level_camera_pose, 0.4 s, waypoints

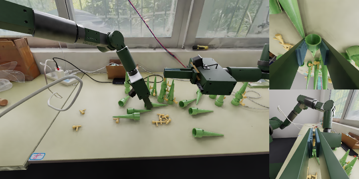R 103 179 356, -100 1 8, 8 -2 100, 6. L 56 355 419, 41 91 -8, -16 16 97, 28. Base. Head 0 34. Camera 377, 0 56 83, 100 1 0
R526545339400501508508498600006 L514589355541591492484516597028 B500500500 E500500

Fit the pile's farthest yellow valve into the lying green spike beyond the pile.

R526545339400501509509498600002 L509577351542590490489516598000
